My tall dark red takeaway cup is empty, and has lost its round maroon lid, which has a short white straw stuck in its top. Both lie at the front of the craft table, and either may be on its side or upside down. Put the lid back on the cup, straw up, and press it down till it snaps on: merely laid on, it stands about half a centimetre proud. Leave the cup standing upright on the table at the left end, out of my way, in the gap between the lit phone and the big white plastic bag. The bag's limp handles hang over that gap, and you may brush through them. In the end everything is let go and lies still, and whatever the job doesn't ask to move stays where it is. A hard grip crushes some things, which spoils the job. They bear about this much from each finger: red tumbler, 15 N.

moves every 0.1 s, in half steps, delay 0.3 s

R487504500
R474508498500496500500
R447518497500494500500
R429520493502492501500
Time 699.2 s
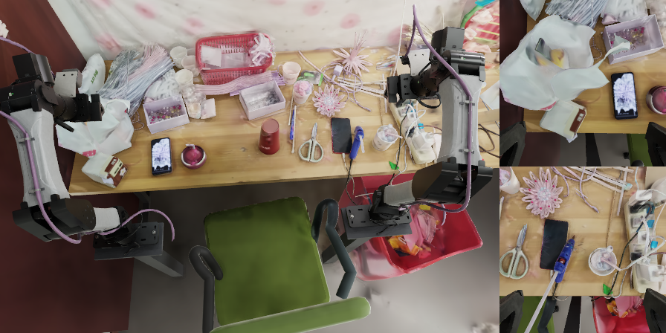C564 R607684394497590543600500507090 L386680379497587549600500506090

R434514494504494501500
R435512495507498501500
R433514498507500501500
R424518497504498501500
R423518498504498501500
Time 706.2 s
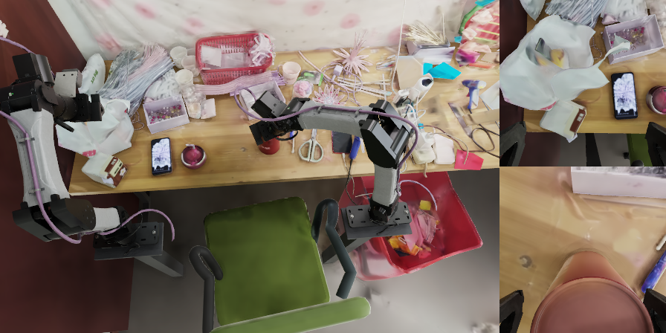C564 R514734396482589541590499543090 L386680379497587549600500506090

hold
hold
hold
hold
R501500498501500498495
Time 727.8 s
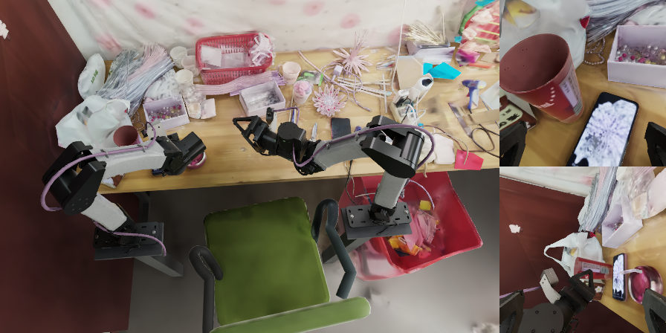C564 R490708384417514555524596512088 L418726380444552564581522554089

L542498515457544500500
L543498513458544498500
L543498513458544498500
L541500512457544497500
L539502508454546500500
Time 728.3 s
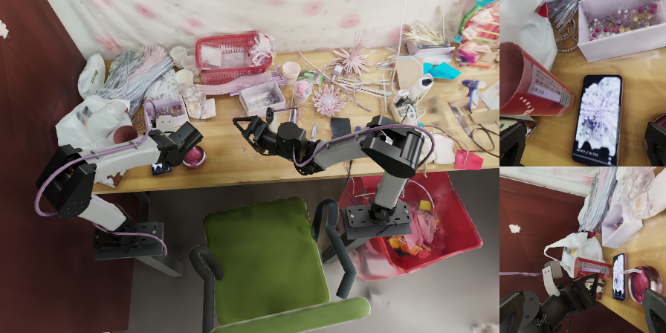C564 R490708384417514555524596512088 L424727382457567560590536525089

L539508505453546502500
L539510502453546502500
L537510501453546502500
L536510500453546502500
L536512500454546500500
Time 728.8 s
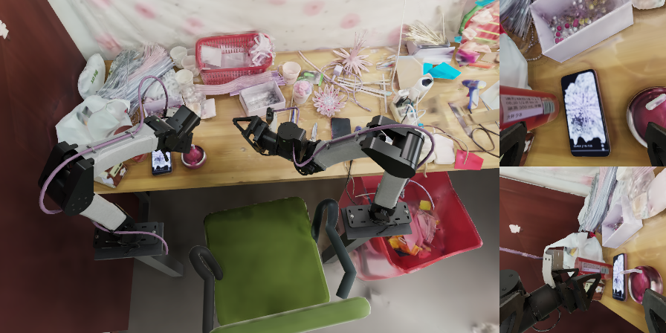C564 R490708384417514555524596512088 L431726386471581551592538493089

L535518497453544499500
L534520496453544499500
L534524496453544499500
L535524494453544499500
L533524493453544499500
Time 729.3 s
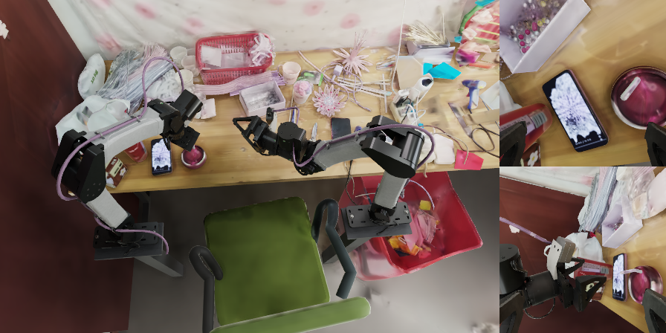C564 R490708384417514555524596512088 L437728389480591535586534461089

L533522493453544499500
L529520489456540498500
L525518487458536498500
L521516483463530499500
L512508481471520498500
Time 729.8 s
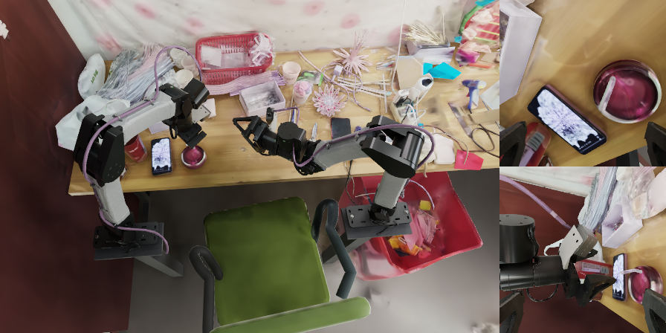C564 R490708384417514555524596512088 L443732392485597518573523436089

L509508482474516498500
L509506485474516498500
L513508490474518498500
L511508489477514497500
L507508485478510498500
